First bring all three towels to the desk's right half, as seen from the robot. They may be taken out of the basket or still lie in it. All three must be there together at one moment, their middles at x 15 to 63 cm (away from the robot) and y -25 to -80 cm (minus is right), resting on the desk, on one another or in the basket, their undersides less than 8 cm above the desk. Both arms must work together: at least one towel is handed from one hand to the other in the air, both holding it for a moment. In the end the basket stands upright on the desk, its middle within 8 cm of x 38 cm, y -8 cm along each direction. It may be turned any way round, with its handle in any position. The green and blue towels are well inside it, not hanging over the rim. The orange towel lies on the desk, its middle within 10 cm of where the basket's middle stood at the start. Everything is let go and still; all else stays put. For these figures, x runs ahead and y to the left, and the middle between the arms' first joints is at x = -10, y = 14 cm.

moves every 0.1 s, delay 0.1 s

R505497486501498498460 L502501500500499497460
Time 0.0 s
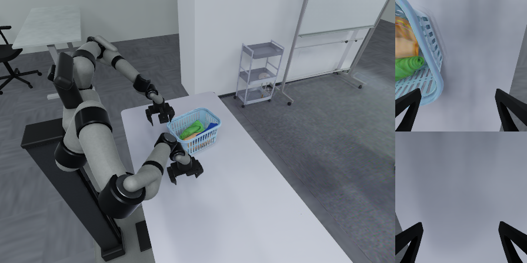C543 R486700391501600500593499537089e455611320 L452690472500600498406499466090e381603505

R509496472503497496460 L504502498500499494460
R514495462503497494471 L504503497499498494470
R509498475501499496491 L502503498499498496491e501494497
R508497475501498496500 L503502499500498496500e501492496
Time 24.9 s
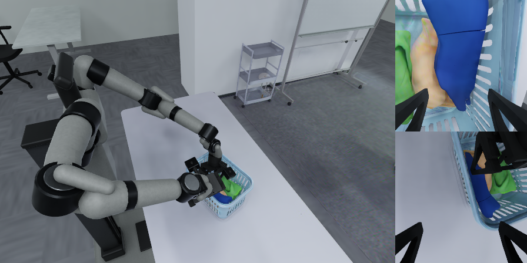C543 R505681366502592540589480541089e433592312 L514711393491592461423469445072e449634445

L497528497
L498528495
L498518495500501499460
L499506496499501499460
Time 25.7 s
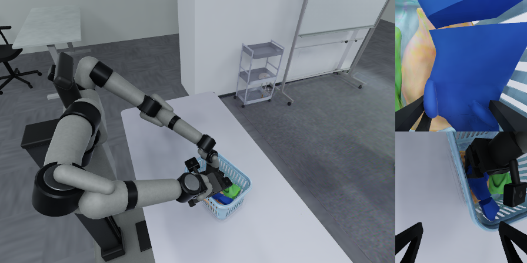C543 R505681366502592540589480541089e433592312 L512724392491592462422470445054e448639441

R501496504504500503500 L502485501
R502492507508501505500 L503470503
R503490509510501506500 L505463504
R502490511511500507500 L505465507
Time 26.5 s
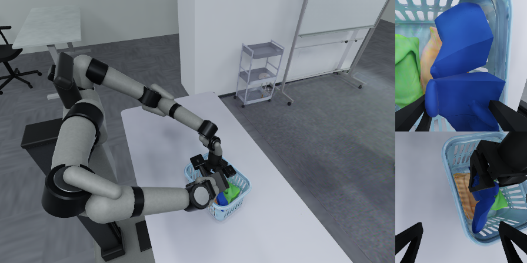C543 R506676370492581558592483537089e437594313 L515703392493592461420471447054e449630447

R502491510510501507500 L500464511
R503490511511500506500 L498465514500501498490
R503490511511500507500 L495465516499503494490
R502491510510500507500 L495468518499503493490
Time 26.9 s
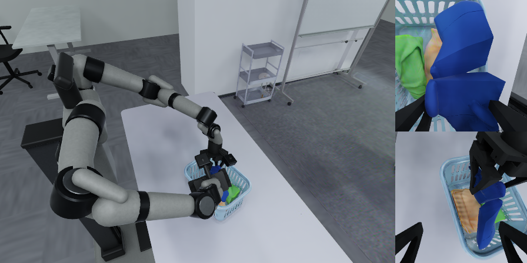C543 R507673373486572568593486534089e439596313 L514690394493592461419472448054e449625452

R502490511511500506500 L495471524499503492490
R503489511511500506500 L493471525499505491490
R503490509511500506500 L492471524499505491490
R502490510511500506500 L492470524498505490490
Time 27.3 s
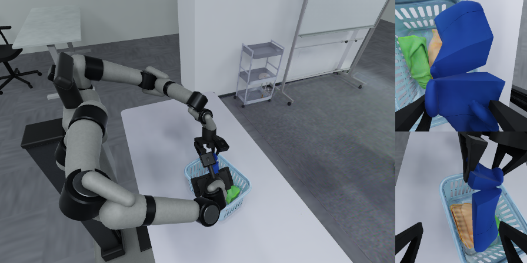C543 R508669376480558579594490532089e443599314 L509677401500591458412480457054e444622468

R502490510511500507500 L491470523498505490490
R503489510511500507500 L491472524498505491490
R503490509510500506500 L493474522498504491490
R502492508508500505500 L493477519499504492490
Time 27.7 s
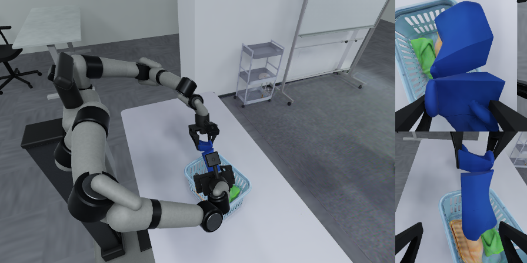C543 R509665379475545586595494530089e445602314 L505666408508589455407491465054e436618480

R502493507507500504500 L494481515499503494490e483486517
R502493506506500503500 L495484512499503496490
R502494505505500502500 L497486510499502496490
R501495505504500502500 L497489508500502496490
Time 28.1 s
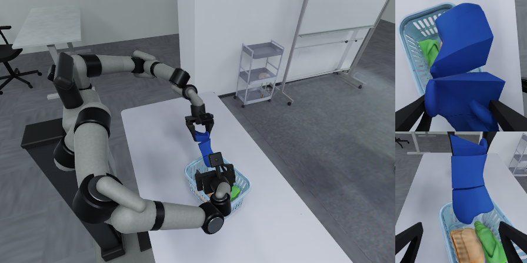C543 R509663381473536589595496530089e447604315 L503660413513587453405498470054e430614487

R501496504503500501500 L498491505
R502494505504500502500 L500495503
R502493505506500503500 L501496501
R502493506506501503500 L500496500
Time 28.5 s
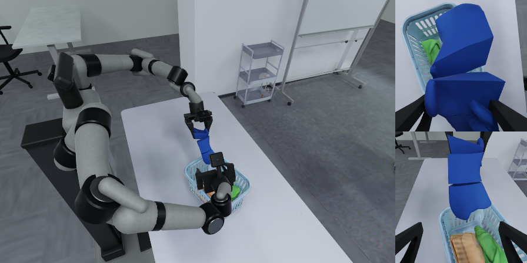C543 R509662381473533591595497530089e447605315 L502658415514587453404500471054e428613489

R502495505506500503500 L500496501
R502494505506500503500 L501496501
R502494506506500503500 L501497501
R501494505504500503500
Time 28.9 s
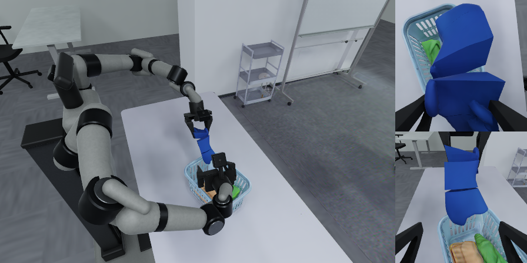C543 R510660383472524593596499529089e449607315 L502657415514587453404500471054e428613489

R501496503
R501497502
R501497502
R501497502
R501497502
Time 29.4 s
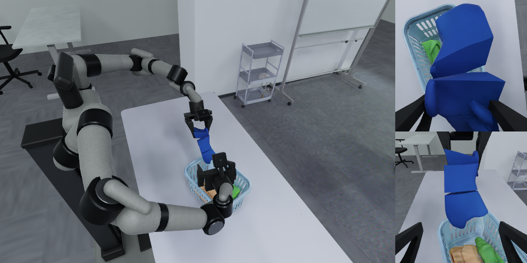C543 R510659384472522593596499529089e449607315 L502657415515587453404500471054e428613489

R501498502
hold
hold
hold
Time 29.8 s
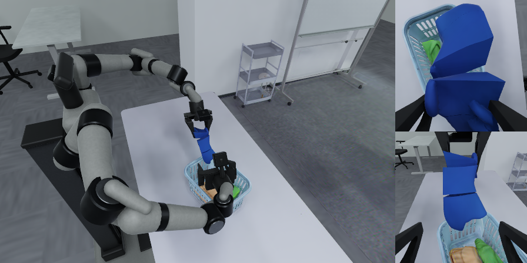C543 R510659384472521594596500529089e449607315 L502657415515587453404500471054e428613489

hold
R496503514
R491506527
R488509532
R492505521
R495503515
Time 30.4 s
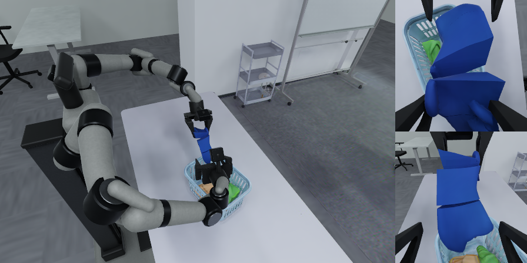C543 R508662392472520594596501528089e450608316 L502657415515587453404500471054e428613489

R495504515
R493504517
R494503514
R496503511
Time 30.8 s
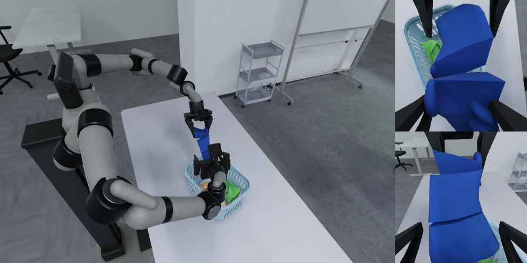C543 R507663398472520594596501528089e451609317 L502657415515587453404500471054e428613489

R496503509
R496502508
R496502507
R497502506
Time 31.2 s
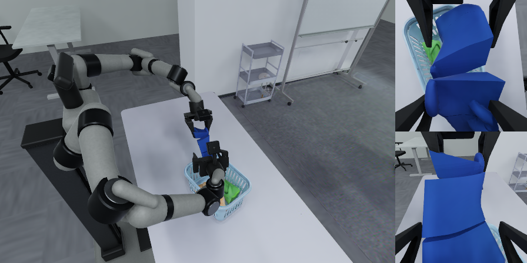C543 R506663401472520594596501528089e452610317 L502657415515587453404500471054e428613489

R497503506
R497503506
R497502505
R497501503500500499460
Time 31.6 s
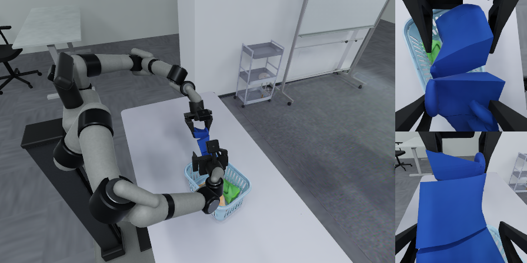C543 R505664403472520594596501528089e452610317 L502657415515587453404500471054e428613489

R498501502500500499460
R498501501499499499460
R498501500499499499460
R498501500499499499460
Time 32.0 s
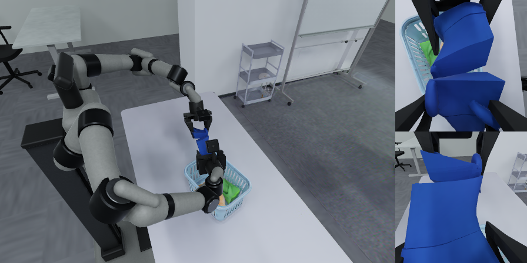C543 R505664403473520594596500528057e452610317 L501657414513587452404499472054e428613489

R498500500500500500460
hold
hold
hold
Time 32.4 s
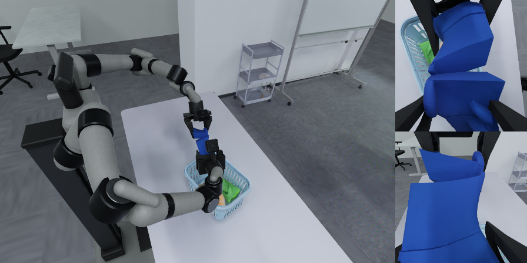C543 R505664404473521594596500528056e452610317 L501657414513587452404499472054e428613489

R500500500500499500460
R500500500500499500460
R500500500500500500460
hold
